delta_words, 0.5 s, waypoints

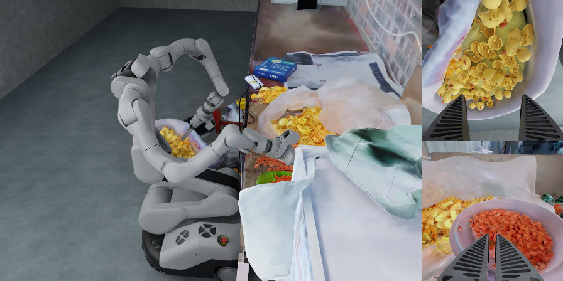R 444 957 1243, 90 42 13, 14 1 -99, 12. L -156 1277 1936, -55 82 18, -31 0 -95, 103. Camera 1102, 0 56 83, 100 0 0

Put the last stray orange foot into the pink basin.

R right 64 down 35 near 16 tipnear 2 cw 1 tipleft 14 close 3 L right 0 tipaway 0
